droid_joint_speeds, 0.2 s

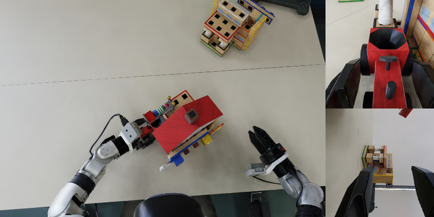R joints 18 -58 -12 14 -48 -50 -29, 255 -258 116, 86 51 -2, 2 1 100, 44. L joints -29 44 -49 12 -43 -10 -24, 315 26 26, 50 -83 -25, -86 -52 1, 54. Camera 69 12 950, 31 -2 -95, -8 -100 0

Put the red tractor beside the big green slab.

[0.00, 0.00, 0.00, 0.00, 0.00, 0.00, 0.00, 0.47, 0.00, 0.00, 0.00, 0.03, 0.00, -0.02, -0.02, 0.19]
